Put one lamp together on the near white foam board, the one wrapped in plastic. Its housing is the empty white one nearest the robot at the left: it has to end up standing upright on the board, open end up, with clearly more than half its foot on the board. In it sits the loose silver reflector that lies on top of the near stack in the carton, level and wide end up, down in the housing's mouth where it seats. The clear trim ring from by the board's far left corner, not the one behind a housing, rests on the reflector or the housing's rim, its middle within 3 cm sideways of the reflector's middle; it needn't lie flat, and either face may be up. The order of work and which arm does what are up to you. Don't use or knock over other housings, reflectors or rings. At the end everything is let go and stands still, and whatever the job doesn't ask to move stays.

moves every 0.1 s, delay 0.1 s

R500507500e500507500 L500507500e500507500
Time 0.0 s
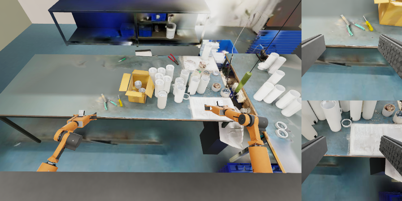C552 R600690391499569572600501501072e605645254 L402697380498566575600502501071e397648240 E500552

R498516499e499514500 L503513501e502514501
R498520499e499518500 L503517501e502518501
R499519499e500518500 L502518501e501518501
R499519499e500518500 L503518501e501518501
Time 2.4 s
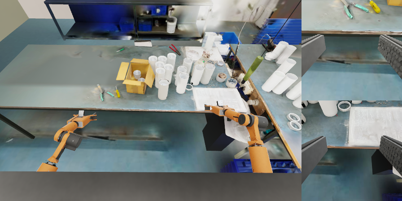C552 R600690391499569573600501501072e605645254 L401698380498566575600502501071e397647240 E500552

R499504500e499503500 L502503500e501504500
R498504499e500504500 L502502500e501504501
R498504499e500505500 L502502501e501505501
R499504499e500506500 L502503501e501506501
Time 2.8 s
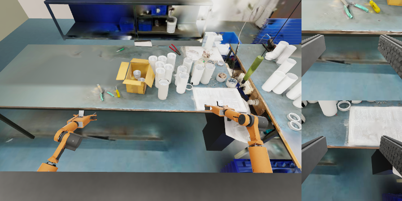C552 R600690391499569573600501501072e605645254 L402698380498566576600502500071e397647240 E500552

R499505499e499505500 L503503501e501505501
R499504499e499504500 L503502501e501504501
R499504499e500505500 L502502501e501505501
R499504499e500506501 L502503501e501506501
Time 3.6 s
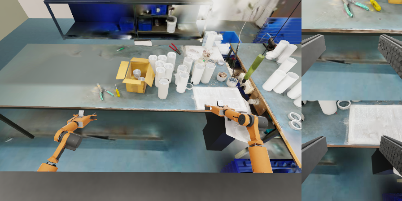C552 R600690391499569573600501501072e605645254 L401698380498566576600502501071e397647240 E500552

R498503499e500502500 L502501501e501502501
Re500500500 L502500501e501500501
Re499500500 L502500501e501500501
Re499500500 L503500501e501500501
L503500501
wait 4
R487499494497504503469 L503495495495499502460
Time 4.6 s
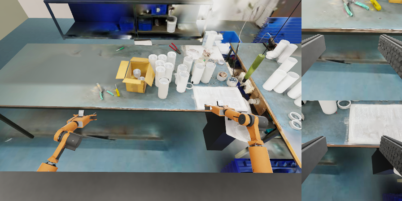C552 R600690391499569573600501501072e604645254 L402697380498566575600502501071e397647241 E500552

R475496488494508505469 L505491490489498504460
R458494480492511508477 L509483486484497506460
R449492476490514510500 L511479481480496508478
R442491473488515512500 L513475480477496509500
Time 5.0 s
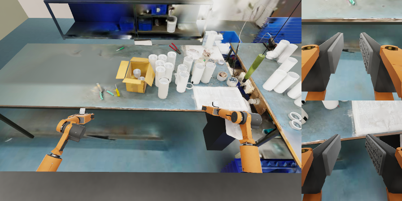C552 R588688384502576565599510486038e592645256 L404693374490579561599510504021e402646250 E500552

R441490473488516512500 L514474480476496509500
R441491472488516511500 L514473480476495509500
R441490472488516512500 L514474479476495509500
R441490472488516512500e466487511 L513475482479496508500e515474553
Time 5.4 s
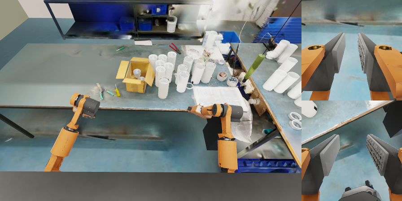C552 R564685373501587550589522460040e568641259 L409683364475593528597525504018e413640273 E500552

R441490473488516512500e474488512 L512477484481497508500e509474546
R442490473488515511500 L507483488485498506500
R442490473488516511500 L506488492490498504500
R441490472488516512500e474485507 L503494496495499502500
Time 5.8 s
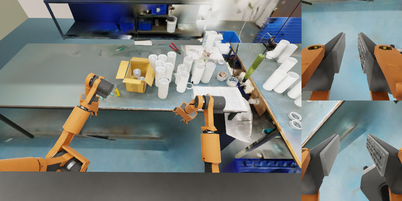C552 R539681361496594534571527435040e554634263 L413675358465593503594535500018e419631290 E500552

R441489472488516512500e483488508 L501498499e491498506
R442490472488515511500 Le487499504
R442490472488515512500
R443490473488515512500e503498513
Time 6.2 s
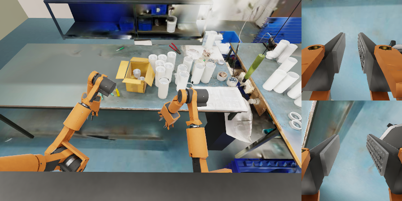C552 R514677349485597519546524415040e546629266 L414674357464593500593536499018e418629293 E500552

R443490473488515511500e505499514
R444491473489515511500
R443491472489515511500 Le490499503
R446491474489514511500e503499508 Le488499504
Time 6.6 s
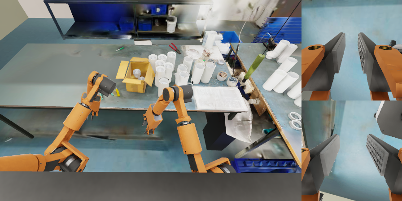C552 R490673338471595507520514403040e546628270 L414674357464593500593536500018e417629293 E500552

R449491476490513510500e504500508
R463493482492510507500
R474496487495507505500
R487498494498503503500
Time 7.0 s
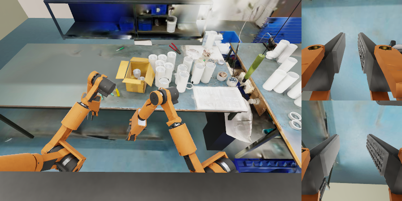C552 R471669328459591501501502400040e546627272 L414674357464593500593536499018e415629294 E500552

R497500498e504502503 Le495500501
Le495500502
hold
hold
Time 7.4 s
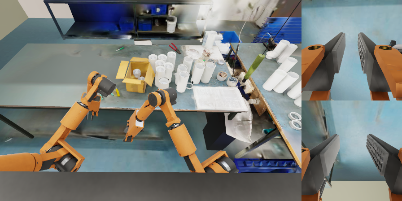C552 R469669327458591501500501400040e546627272 L414674357464593500593536499018e414629295 E500552

B505497501
B509495501
B513492500
B516490500
B517489500
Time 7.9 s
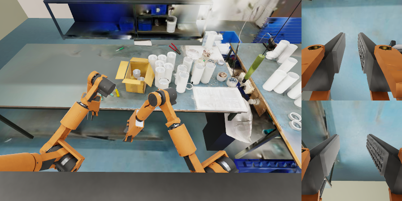C552 R469669327458591501500501400040e546627272 L414674357464593500593536499018e413629295 E500552

B518489500
B518490500
B518490500
B518490500
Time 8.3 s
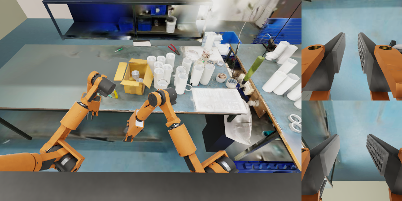C552 R469669327458591501500501400040e546627272 L414674357464593500593536499018e413629294 E500552

B518489500
B518489500
B518489500
B518489500
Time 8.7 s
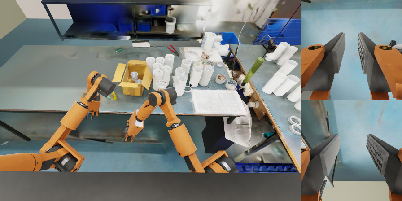C552 R469669327458591501500501400040e546627272 L414674357464593500593536499018e413629294 E500552

B517489500
B517489500
B517490500
B518490500
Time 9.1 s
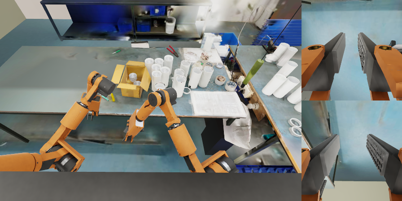C552 R469669327458591501500501400040e546627272 L414674357464593500593536499018e413629295 E500552

B518490500
B518489500
B518489500
B518489500
